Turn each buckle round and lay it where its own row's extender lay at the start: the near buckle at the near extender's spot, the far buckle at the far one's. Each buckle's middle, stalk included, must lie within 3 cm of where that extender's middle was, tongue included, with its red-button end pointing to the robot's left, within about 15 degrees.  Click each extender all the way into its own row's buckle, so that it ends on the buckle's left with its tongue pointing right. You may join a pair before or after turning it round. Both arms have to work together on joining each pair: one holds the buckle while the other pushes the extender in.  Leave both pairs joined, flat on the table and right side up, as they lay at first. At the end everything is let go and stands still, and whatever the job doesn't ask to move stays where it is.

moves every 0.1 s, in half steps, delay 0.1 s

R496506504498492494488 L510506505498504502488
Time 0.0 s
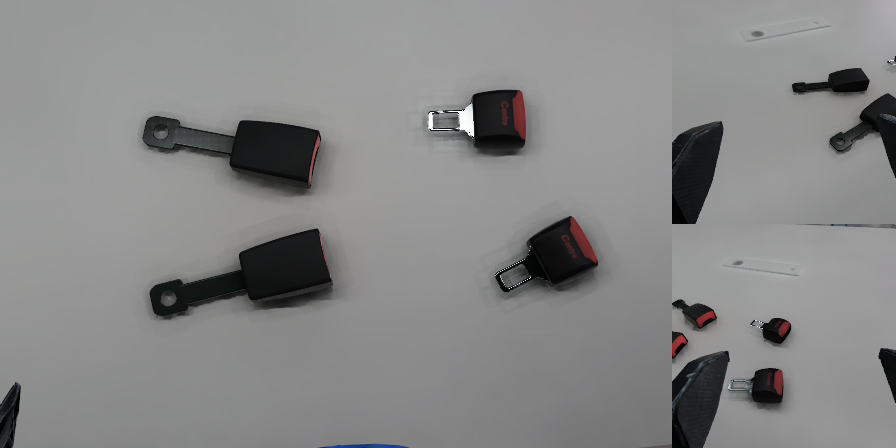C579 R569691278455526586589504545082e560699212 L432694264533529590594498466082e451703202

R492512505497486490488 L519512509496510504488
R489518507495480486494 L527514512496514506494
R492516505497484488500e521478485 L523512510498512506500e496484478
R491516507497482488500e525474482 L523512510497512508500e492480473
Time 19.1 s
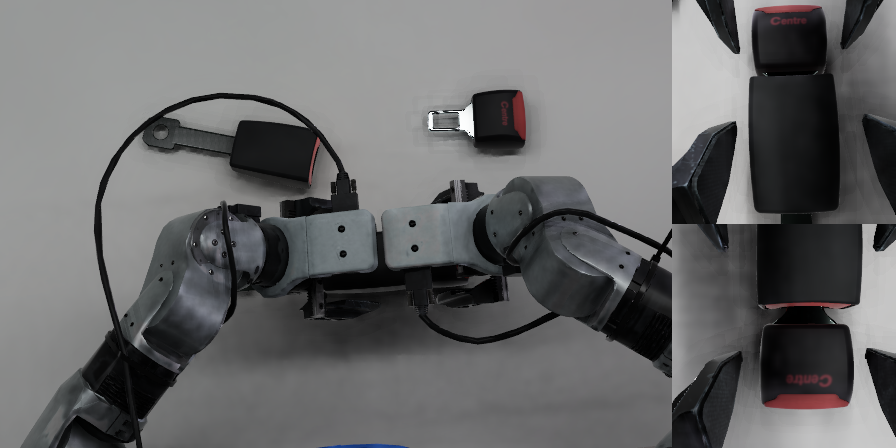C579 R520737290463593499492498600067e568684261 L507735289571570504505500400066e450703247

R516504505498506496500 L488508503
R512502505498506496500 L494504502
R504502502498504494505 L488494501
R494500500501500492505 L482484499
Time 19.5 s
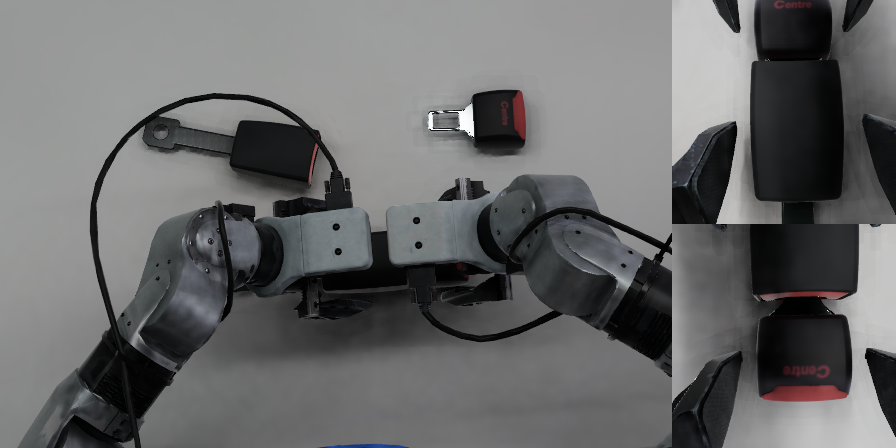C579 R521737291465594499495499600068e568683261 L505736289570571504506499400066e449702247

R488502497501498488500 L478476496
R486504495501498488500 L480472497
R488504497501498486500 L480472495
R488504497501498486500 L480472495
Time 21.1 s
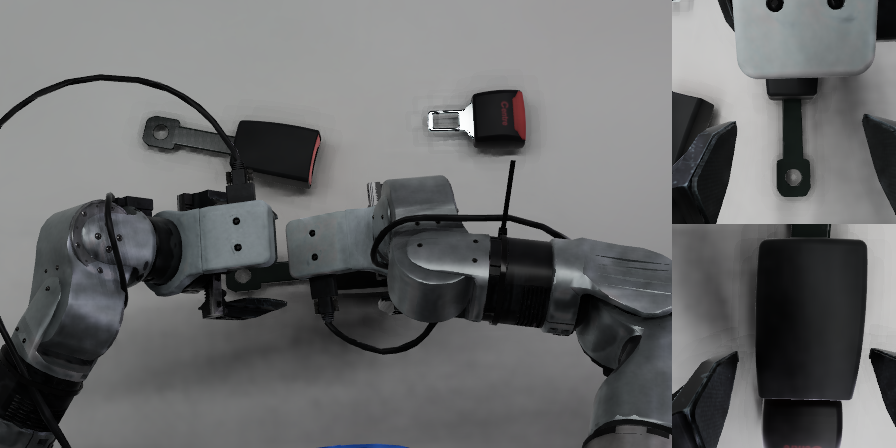C579 R509738290492600499491501600072e548683273 L486722288569572504507500400066e437695243

R492506503503500486500 L482480497
R496506504503500492500 L480478499
R496504504 L484484499
R498502506504500498462 L492490499
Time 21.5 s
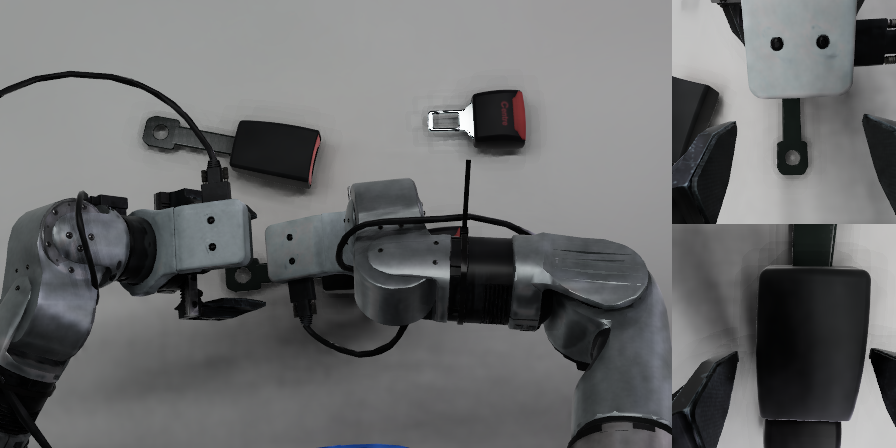C579 R507739289498600498491501600072e543683274 L483719287570572504506500400066e434692242

R500500506504500498462 L496496500e492490499
R502500506504498498477 Le492490499
R500500504502498498484
R500500504502498498484
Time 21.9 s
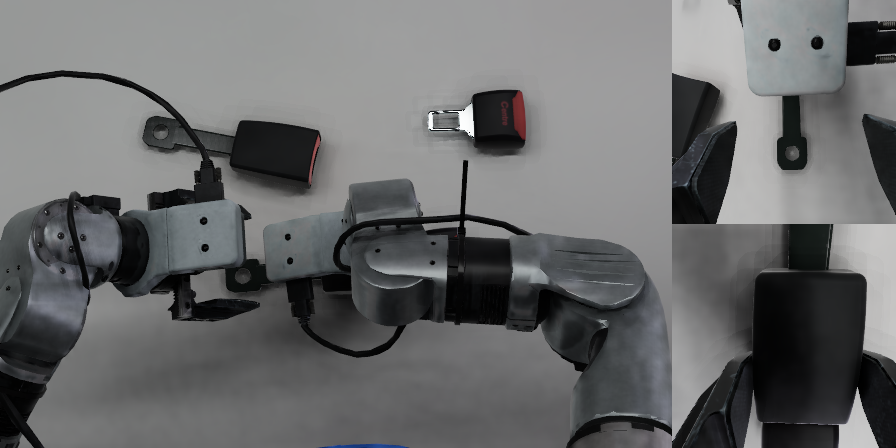C579 R507739289499600499491501600050e542683274 L482719287570571504506500400066e433691242

R502500504502500498484
R502490504
R502482502
R500478502
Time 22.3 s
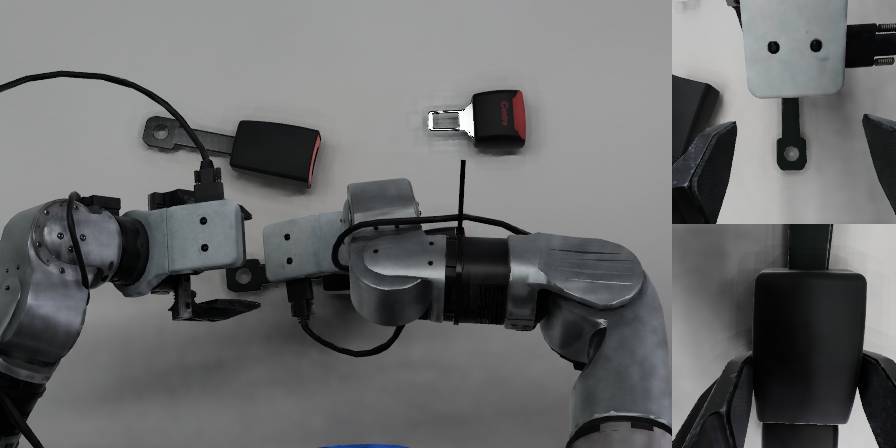C579 R507739290500600499491501600050e542683275 L482719287570571504506499400066e432691242

R496476500
R496478500
R496480500
R496482500 Le492488501
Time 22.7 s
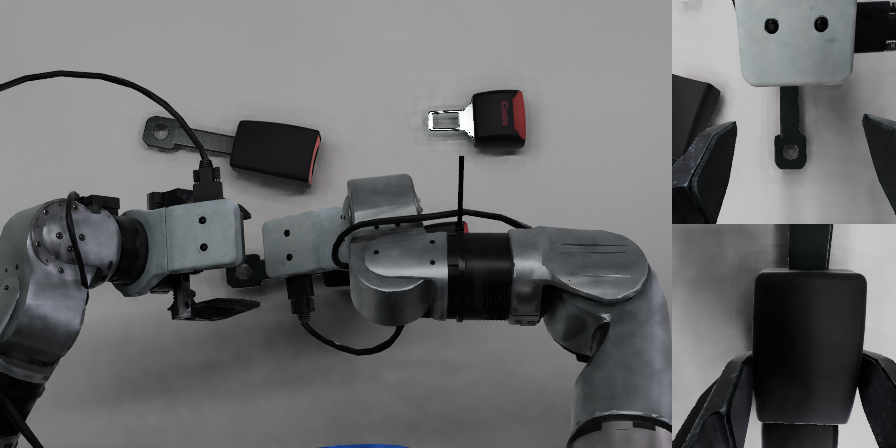C579 R507735290500600500490500600050e542681276 L482719287570571504506500400066e432691242

R496482500 Le492486501
R498484500
R498484498 L504500498
R496484500
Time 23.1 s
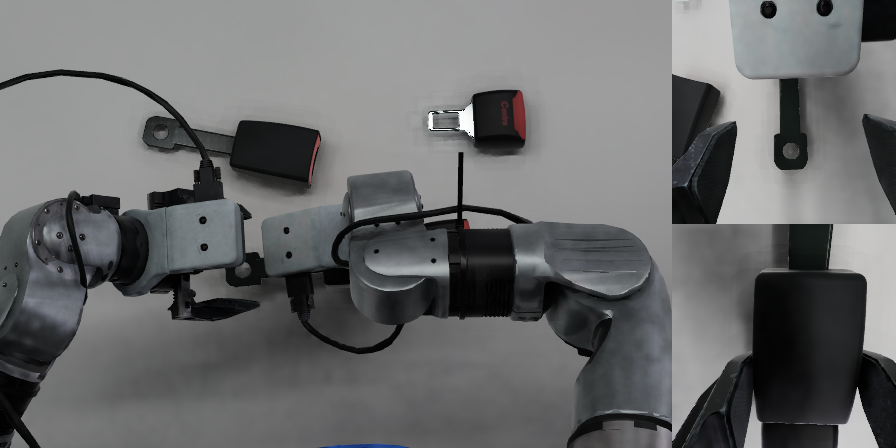C579 R507733290500600500490500600050e542679276 L482718287570571504506500400066e431689242

R496484500
R496484500
R496484500
R496484502
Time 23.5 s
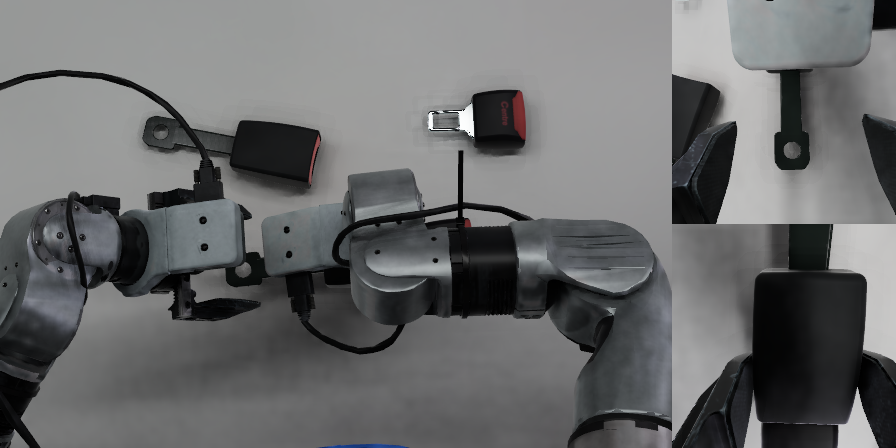C579 R507732290500600500490500600050e543678277 L482719287570571504506499400066e431689242

R496484502
R496484500
R496484500
R496486502
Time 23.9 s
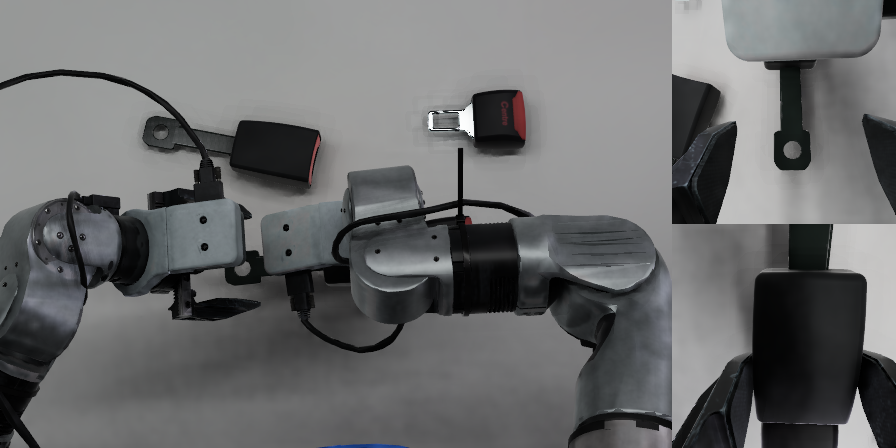C579 R507730290500600500490500600050e543677277 L482718287570571504506500400066e431689242

R496488502
R496492502
R496494502
R496494502
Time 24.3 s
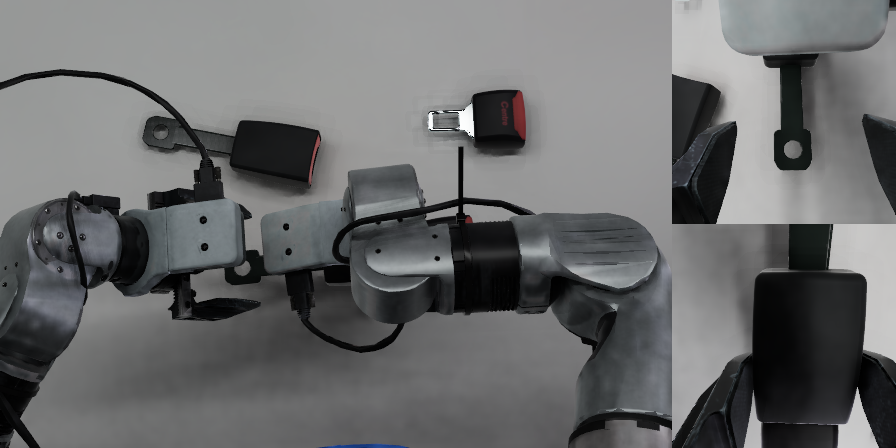C579 R507729290500600500490500600050e543676278 L482718287570571504506500400066e431689242

R496494502
R496494500
R498496500
hold
hold
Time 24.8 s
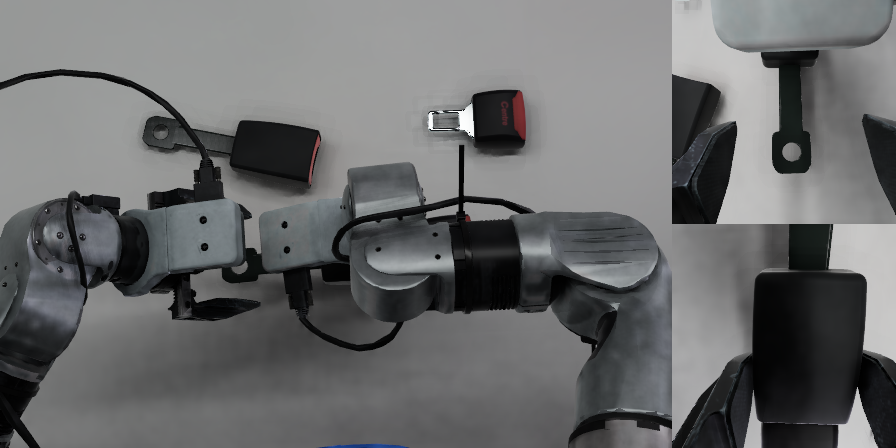C579 R507728290499600500491500600050e543676278 L482718287570571504506500400066e431689242

hold
R510500499500482500490
R522500500500466500490
R528502498500452498490
R525504492500448500490
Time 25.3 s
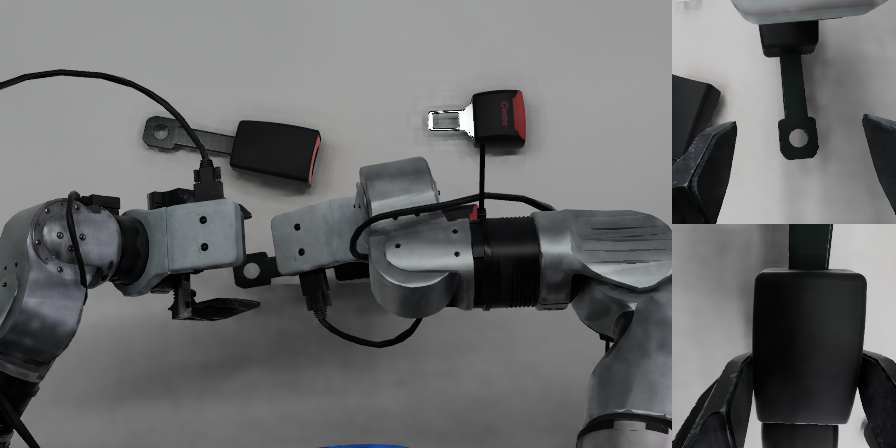C579 R510728291499600500480500598050e547674278 L482718287570571504506500400066e431689242

R525504492500448500490
R526502494500448500490
R527504492500448498490
R527504492500448498490
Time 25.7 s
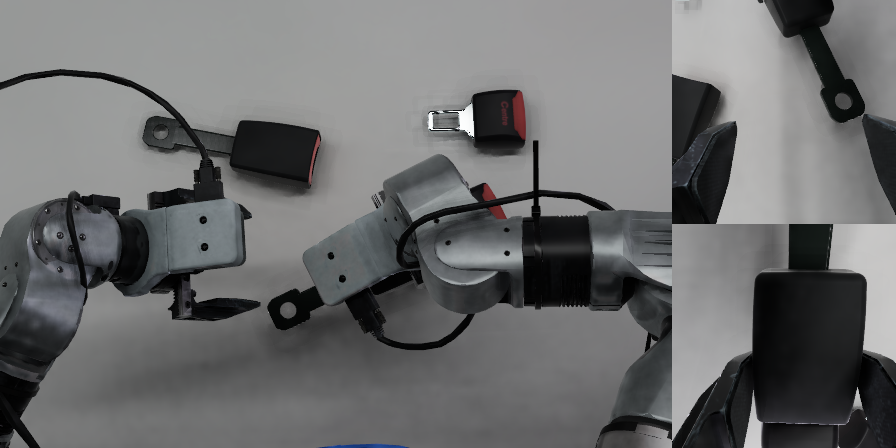C579 R515728290499600500453500588050e555671276 L482718287570571504506500400066e431689242

R525504494500448500490
R526504496500448500490
R526502496500448500490
R530504496500448498490
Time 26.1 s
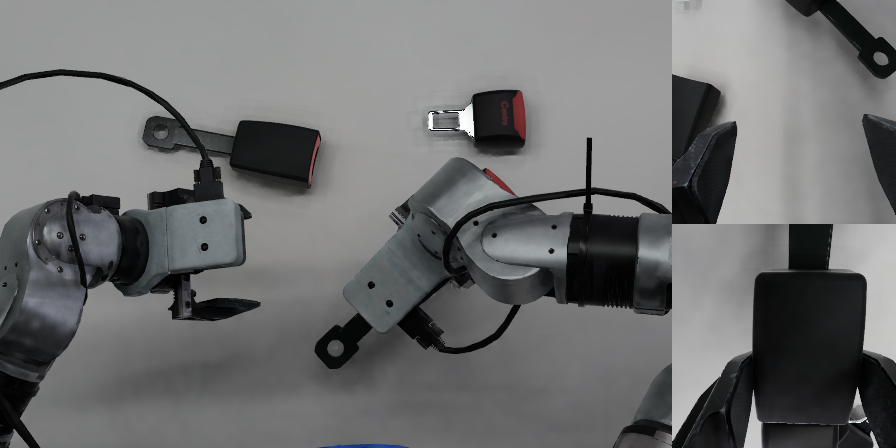C579 R520728289500600499429500570050e561667274 L482718287570571504506500400066e431689242

R530504496500450498490
R530504496500450498490
R530504496500450500490
R532504496500450500490
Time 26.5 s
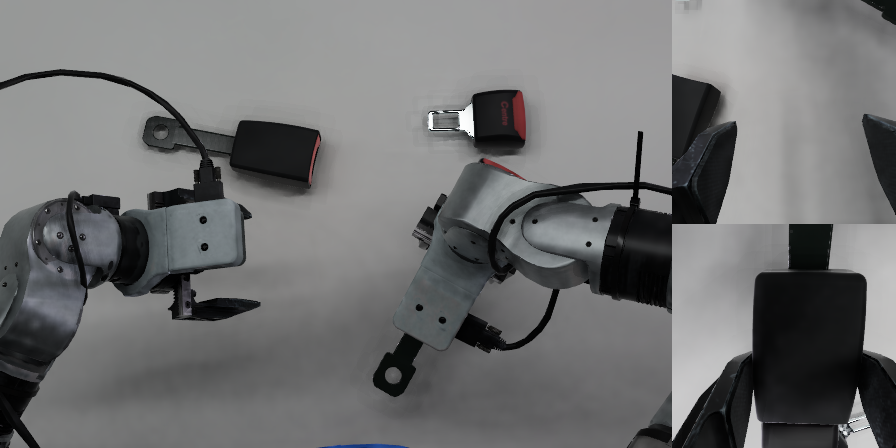C579 R526728289500600500411500546050e565664272 L482718287570571504506500400066e431689242

R532506494500450498490
R532506494498452498490
R524504496498468498490
R514504497498440498490
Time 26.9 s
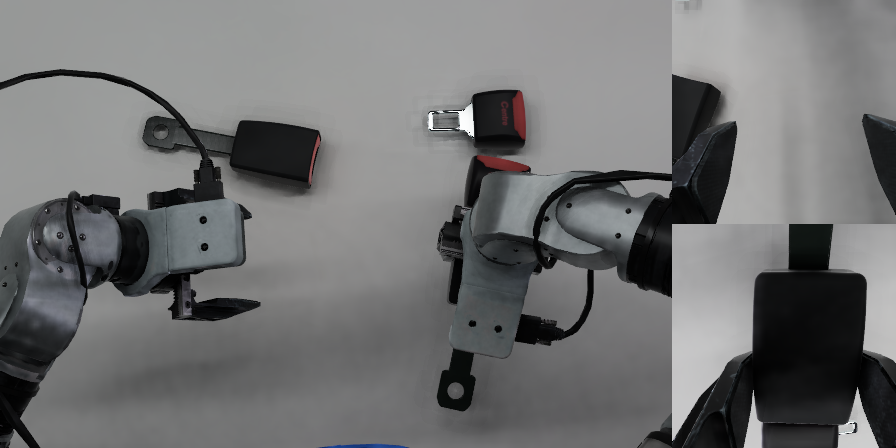C579 R531728289500600501402499518050e568661270 L482718287570571504506500400066e431689242

R506504496500408498490
R508506495498380496490
R515508493499374492490
R517506493499374492490e479520515
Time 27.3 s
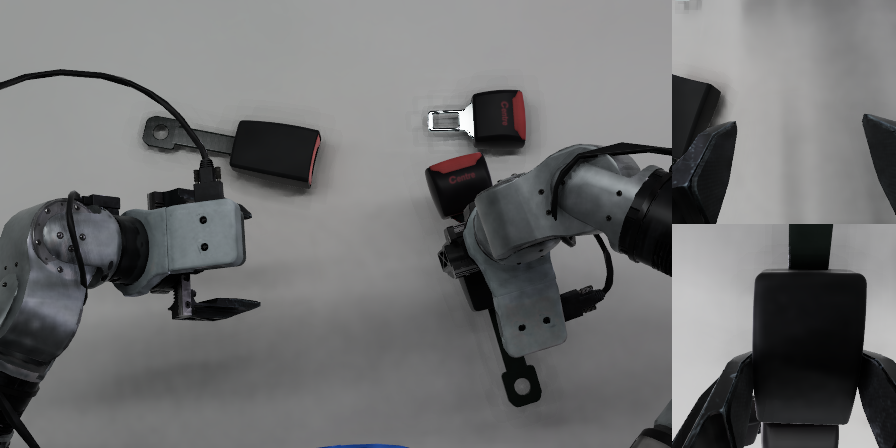C579 R530728289497600502408498462050e565660272 L482718287570571504506500400066e431689242

R518504499501376492490e485520509
R518502503503376492490
R517498509507376490490
R515508509507410492490
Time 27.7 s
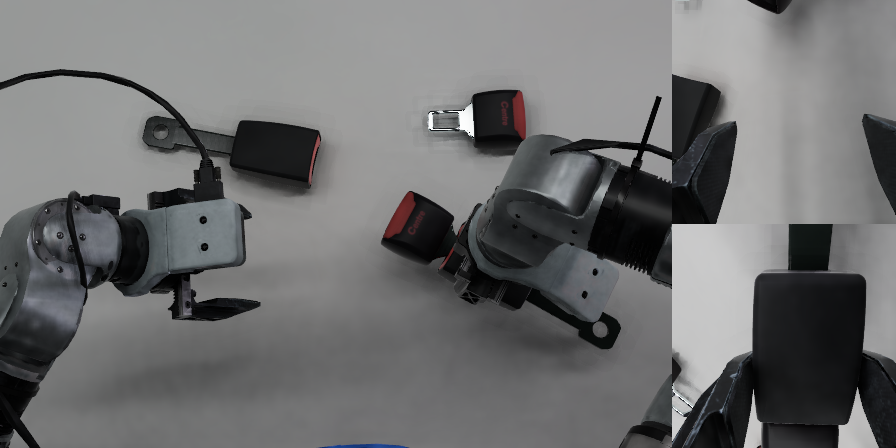C579 R530728289497600500461499408050e562661274 L482718287570571504506500400066e431689242

R516528495499446492490
R518540477490478493490
R517532487494486494490
R512524499498486496490
